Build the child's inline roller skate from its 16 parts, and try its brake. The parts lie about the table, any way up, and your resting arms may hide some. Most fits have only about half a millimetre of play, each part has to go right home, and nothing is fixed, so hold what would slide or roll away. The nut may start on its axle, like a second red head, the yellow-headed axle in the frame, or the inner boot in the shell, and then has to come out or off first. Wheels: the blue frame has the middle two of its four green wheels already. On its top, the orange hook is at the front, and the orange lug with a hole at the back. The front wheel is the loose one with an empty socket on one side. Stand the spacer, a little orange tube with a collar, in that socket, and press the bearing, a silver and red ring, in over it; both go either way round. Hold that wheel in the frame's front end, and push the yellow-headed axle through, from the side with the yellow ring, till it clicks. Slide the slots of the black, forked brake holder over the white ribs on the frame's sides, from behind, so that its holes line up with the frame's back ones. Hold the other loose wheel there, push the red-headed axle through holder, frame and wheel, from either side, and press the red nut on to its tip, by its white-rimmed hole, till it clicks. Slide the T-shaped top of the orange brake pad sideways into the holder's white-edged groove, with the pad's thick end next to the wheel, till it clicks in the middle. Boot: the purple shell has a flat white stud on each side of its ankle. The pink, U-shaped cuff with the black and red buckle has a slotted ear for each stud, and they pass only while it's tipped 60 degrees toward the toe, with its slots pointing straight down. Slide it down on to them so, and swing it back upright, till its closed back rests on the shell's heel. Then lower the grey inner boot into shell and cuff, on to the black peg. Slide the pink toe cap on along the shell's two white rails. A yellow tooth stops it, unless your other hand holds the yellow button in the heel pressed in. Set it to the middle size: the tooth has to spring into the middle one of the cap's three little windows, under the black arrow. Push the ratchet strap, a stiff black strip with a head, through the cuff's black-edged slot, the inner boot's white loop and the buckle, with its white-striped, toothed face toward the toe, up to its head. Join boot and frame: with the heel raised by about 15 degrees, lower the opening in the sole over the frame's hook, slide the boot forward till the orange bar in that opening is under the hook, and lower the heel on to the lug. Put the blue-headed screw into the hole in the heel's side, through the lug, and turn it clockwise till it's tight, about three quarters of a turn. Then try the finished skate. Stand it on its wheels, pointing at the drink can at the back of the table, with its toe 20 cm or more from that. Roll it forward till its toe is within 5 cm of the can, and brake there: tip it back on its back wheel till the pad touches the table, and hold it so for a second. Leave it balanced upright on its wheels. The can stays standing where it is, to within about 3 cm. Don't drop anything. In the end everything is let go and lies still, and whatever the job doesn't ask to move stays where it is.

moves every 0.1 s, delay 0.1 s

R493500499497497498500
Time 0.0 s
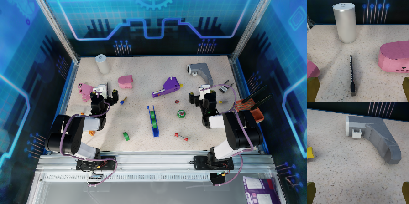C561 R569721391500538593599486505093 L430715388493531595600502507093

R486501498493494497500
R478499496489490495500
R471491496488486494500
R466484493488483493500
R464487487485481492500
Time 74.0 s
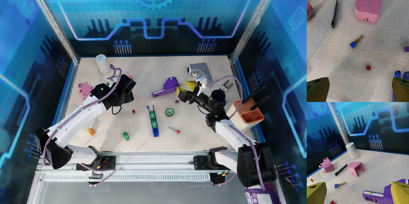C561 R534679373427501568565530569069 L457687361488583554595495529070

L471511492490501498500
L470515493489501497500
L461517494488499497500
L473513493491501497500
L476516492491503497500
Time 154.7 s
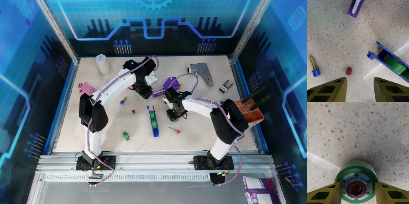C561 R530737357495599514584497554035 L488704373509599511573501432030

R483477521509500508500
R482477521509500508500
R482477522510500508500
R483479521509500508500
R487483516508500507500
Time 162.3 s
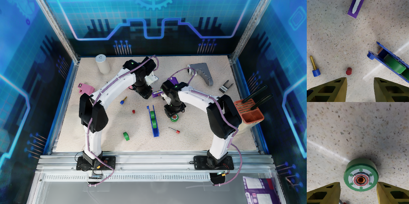C561 R528731358497600501585502553039 L488704373509599511573501432030

R503492497
R503494498
R502497499
hold
hold
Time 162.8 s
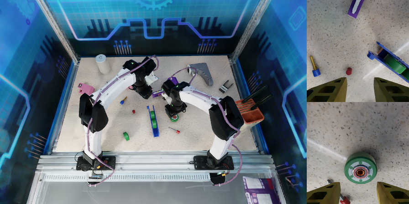C561 R529729356497600501585502553039 L488704373509599511573501432030

hold
hold
R509500506502504500523
R519499512503509499523
R531498518505514499512
R539498522506517498500
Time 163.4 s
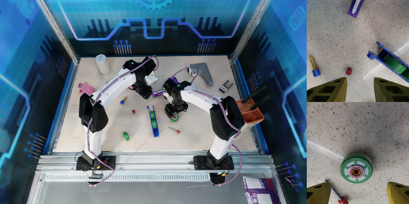C561 R531728358497600502587502549060 L488704373509599511573501432030

R533501517505513498500
R533504517505513497500
R535505518505514497500
R535505519506514497500
R539503522507516497500
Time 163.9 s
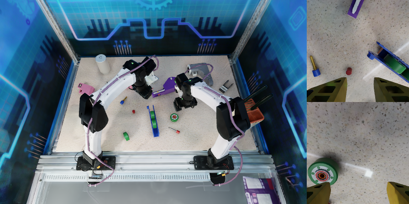C561 R544726366499600507595499531061 L488704373509599511573501432030

R539502523507516497500
R537502522507515498500
R538502524507516497500
R538501526508516497500
R535500526508515497500
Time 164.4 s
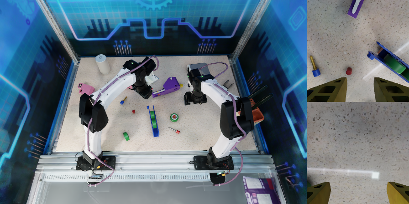C561 R559725373503599512599496510061 L488704373509599511573501432030

R537499529509516497500
R537498532510517497500
R536499532509516497500
R537501533508516497500
R539504533507517497500
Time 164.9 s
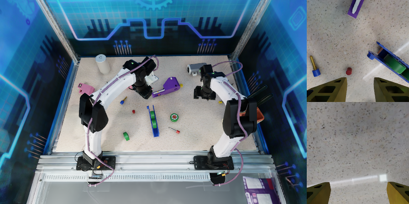C561 R573723381507598520599495488061 L488704373509599511573501432030

R537506531507516497500
R539506531507517496500
R540505532507517496500
R538504532507516496500
R540505532507517496500
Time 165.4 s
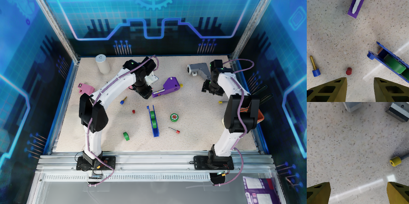C561 R586721390513596524594496467061 L488704373509599511573501432030

R541505532507518496500
R540505531507517497500
R542505531507518497500
R541506529507517496500
R538506528506516496500
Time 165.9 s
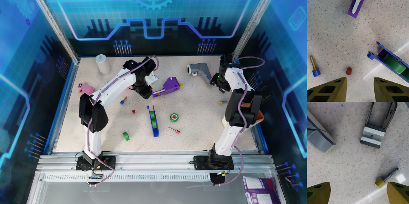C561 R600719399519594527585498448061 L488704373509599511573501432030

R534508525505514496500
R530508522504513497500
R527509518503511497500
R524510515502510497500
R519512511501507497500
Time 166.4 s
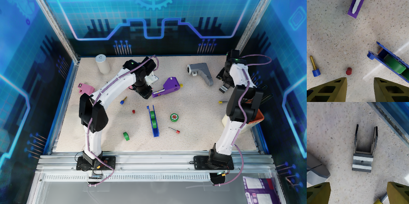C561 R610717407525592530576501435061 L488704373509599511573501432030

R517513510500506497500
R515513509500505497500
R516513510500506497500
R517513509500506497500
R517513509500506498500
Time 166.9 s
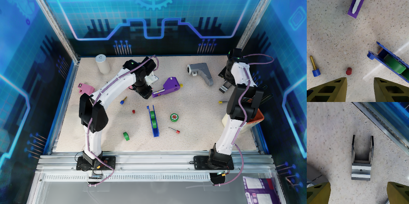C561 R614717410527591531572502430061 L488704373509599511573501432030

R516514507499505498500
R513514506499504498500
R510515504498503498500
R508515503498502498500
R508515503497502497500
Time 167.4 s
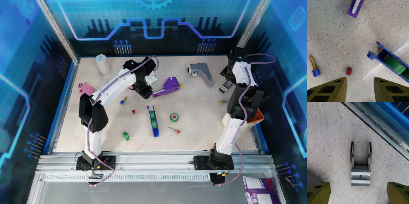C561 R616716411528591531570503428061 L488704373509599511573501432030

R508515503498502497500
R508515504498502497500
R507514503
R505508504
R504501504
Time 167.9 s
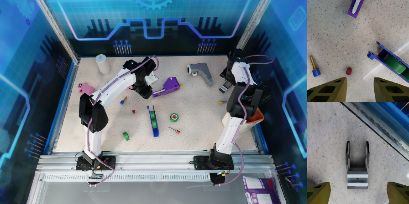C561 R617720410530591528569500427061 L488704373509599511573501432030

R503498504
R501498503
hold
hold
hold
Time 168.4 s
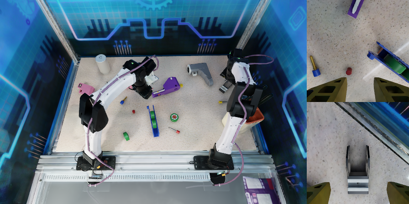C561 R618720412531590529568500427061 L488704373509599511573501432030

hold
R502510501
R504520503
R506530504
R506538503
R503535501497500501500
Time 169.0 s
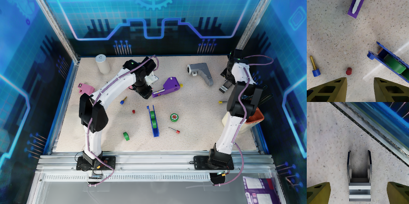C561 R619723413532590531568501426061 L488704373509599511573501432030

R503529502
R502523502
R503521501
R502521499
R501521498497499501500
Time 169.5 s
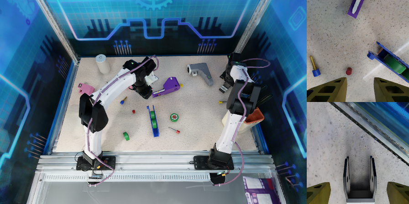C561 R621730416532590531567501426061 L488704373509599511573501432030

R501520498497498501500
R500520498497498501500
R501520498497498501500
R500518497497498501500
R499515496497498501500
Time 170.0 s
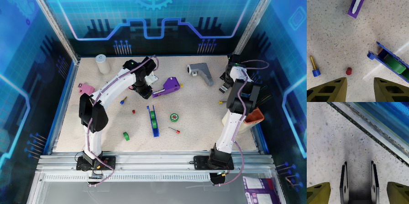C561 R623734417533590530566501425061 L488704373509599511573501432030

R498512496497498501500
R497511496497497501500
R497511495497497501500
R497511495496497501500
R497511495497498501500
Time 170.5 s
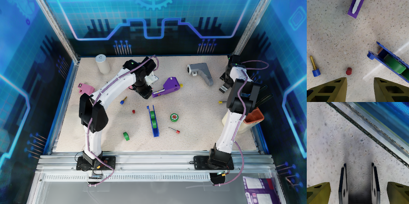C561 R623735417533589530567501425061 L488704373509599511573501432030

R498508496497498501500
R498505497
hold
hold
hold
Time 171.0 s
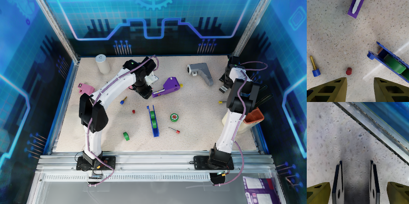C561 R623738416532590529568499427061 L488704373509599511573501432030

R499500499500500501466
R500500499500500500466
R500492498500500500481
R500484498500501500487
R500477498500501500487
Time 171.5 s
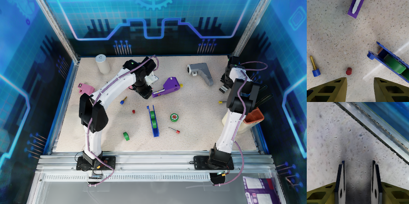C561 R623738416532590529568499427040 L488704373509599511573501432030

R500470498500501500487
R501470501
R501471504503500499490
R502474505504501499490
R502475504504501499490
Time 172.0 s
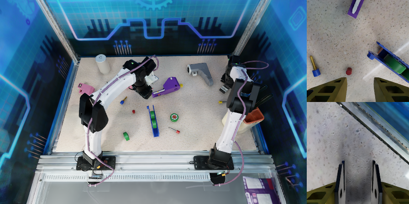C561 R622737414531592525568497427040 L488704373509599511573501432030

R502475506504500498490
R502475506505500498490
R502476507505500498490
R501480504504500499490
R501483504504500499490
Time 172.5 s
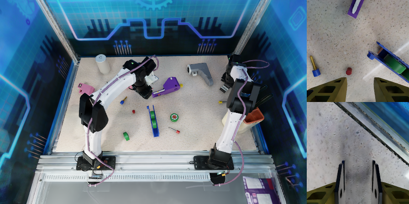C561 R622734414531592526568498427040 L488703373509599511573501432030

R501488502
R500496501
hold
R500504500
R500504500
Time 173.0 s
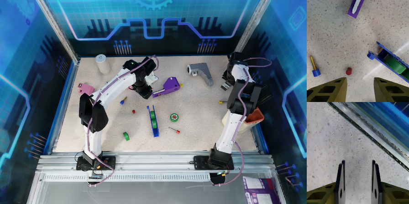C561 R623730415532590529568500427040 L488703373509599511573501432030

R500504500
R500504500
R500504500
R500504500
R500504500
R500503500
R500502499 L501497498502500496532
R500501499 L502494496504500492532
R488496493498500504490 L502490492507501487517
R477491487497501508490 L506482494511501481500
R465485480495501513490 L509477497514502478500
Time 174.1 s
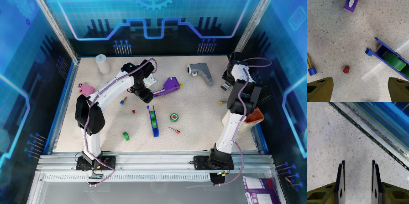C561 R622730415531591528568500427040 L486705370512599512573499432061

R459478476495502515490 L512477501514502477500
R455474477496501515490 L514480503513502479500
R452473477496501516490 L514482503513503480500
R452475476495501516490 L514482503513504480500
R451477473494502517490 L513480502513504480500
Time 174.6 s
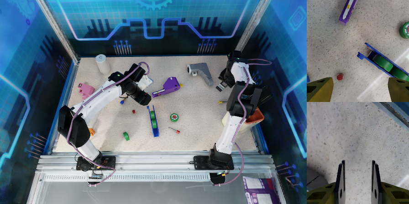C561 R609723408515596523566508426040 L487700366533591524572492431061

R461481478495501514490 L513480504511503483500
R461480478495501514490 L513479504512504483500
R459479477494502515490 L513480503513504483500
R454476475494502516490 L511480500513505482500
R460478479495501514490 L511479502512504484500
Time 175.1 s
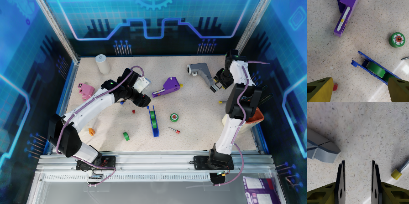C561 R598719402501598518564513424040 L488698364546583531569489428061

R459476477495501514490 L512476503513505484500
R458476476494502515490 L512476503514505483500
R453475473493502517490 L510477500514506483500
R460478477494501514490 L509478501513505485500
R459477475494501514490 L511475502514505484500
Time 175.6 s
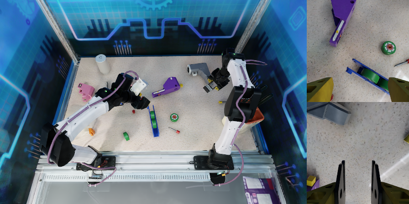C561 R583712395485598513561520423040 L489695362559572537564486425061

R458477474494502515490 L511475501515506484500
R453475471493502517490 L510475499516507483500
R460479474493501515490 L509475500514506485500
R459480471492501515490 L510473500515506485500
R457482470491501516490 L510472500516507484500
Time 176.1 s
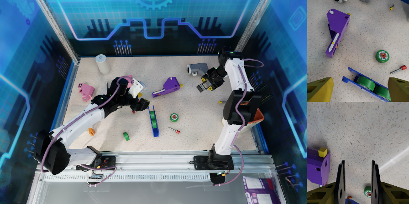C561 R572705390472595511557526422040 L491692361568561541560486421061

R452479467490501518490 L509473497517507483500
R460483469491501515490 L507474499515506486500
R460484467489502516490 L508472498516506486500
R459485466488502516490 L508470498517507485500
R453483464487501518490 L507471495518508484500
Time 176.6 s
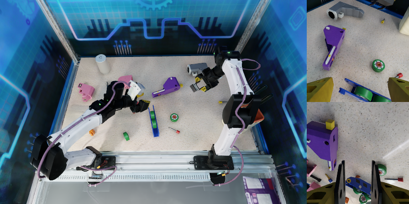C561 R560698385458590509552532421040 L492689359577547543554488417061

R460486468489501515490 L506473497516507486500
R460484467489501516490 L507470496517507486500
R460483467488502517490 L507469495518507486500
R455481465487501518490 L506469493519508485500
R462484469489501515490 L504472494517506487500
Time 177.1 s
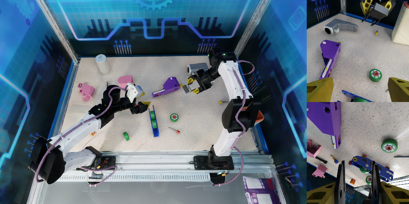C561 R547693378444583504547535419040 L493686358584533543548493412061

R462484469489501516490 L504471494518507487500
R460483469488502517490 L504469493519507486500
R455480470489501518490 L504469491520508486500
R462482476491501516490 L503472492518506488500
R463481477491501516490 L503471491518507488500
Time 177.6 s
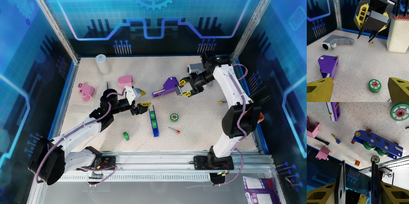C561 R534687369432573498541535416040 L495683356589518541542500409061

R462481477491502517490 L502471491519507487500
R457480474491501518490 L502473490520508487500
R466483478492501515490 L501478492516506490500
R470482482493501515490 L502480492516506490500
R473484485492501514490 L502481491516506490500
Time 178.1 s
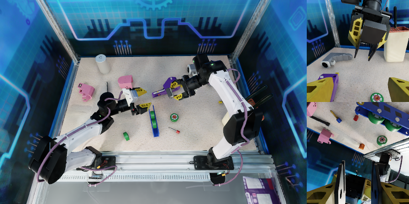C561 R522681362422562495535536413040 L496677354593503537536511407061

R472486483492500513490 L501484491516506491500
R473487483493500512490 L501485492514506492500
R477487485494500511490 L500483492514505492500
R481489486495499510490 L500485492513505493500
R484490488495499509490 L499488492511504494500
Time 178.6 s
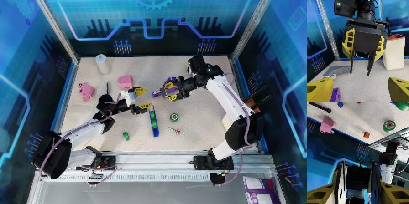C561 R514677359416554494529536411040 L497674352595491531532520407061

R486492488495498508490 L499490493510504494500
R486493488495498508490 L499491493510503495500
R488494488496498507490 L499494495508502496500
R491495489496498506490 L498493494509503495500
R493496490497497505490 L499492493510504495500
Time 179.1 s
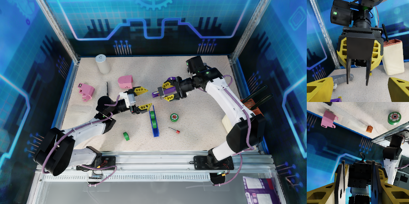C561 R511675358413550494526535410040 L497671350595484526530527408061

R494497490497497504490 L499495494508503496500
R494497490497497504490 L498495495506502497500
R495497490497497504490 L498496496505501497500
R496498491498497503490 L498498497503501498500
R497498494498498502490 L498500498502500498500
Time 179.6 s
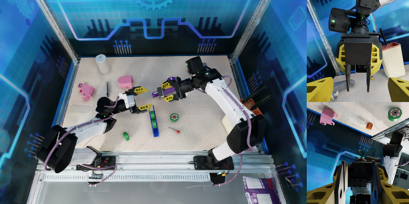C561 R510675357412547493526535410040 L497669349595480523528532410061

R498499497 L498501498
L498501499
hold
hold
hold
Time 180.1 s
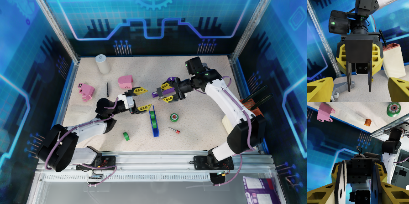C561 R509674355411546491527534410040 L497669349595479522528534410061

hold
hold
hold
L511498503
L520496506
L520494506
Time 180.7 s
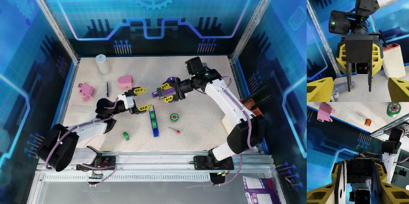C561 R509674355411546491527534410040 L497670349595479522528533410061

L522488508501499500500
L520487510
L521489511
L518492510500497501500
L515493509500497501500
